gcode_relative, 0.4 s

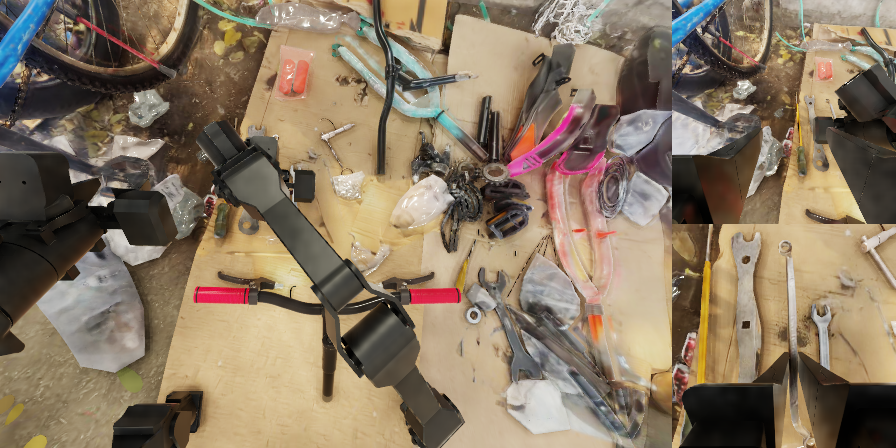R 450 77 57, 41 2 -91, -3 -100 -3, 6. L 351 228 285, 77 0 -64, -1 -100 -1, 59. Camera 216 -35 637, 24 -4 -97, 0 -100 4

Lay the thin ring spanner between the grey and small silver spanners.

T1 G91 G1 X-2.1 Y7.2 Z-1.7 A-0.2 B0.1 C-0.8 S0.0
T2 G91 G1 X0.0 Y0.0 Z0.0 A0.0 B0.0 C0.0 S58.4
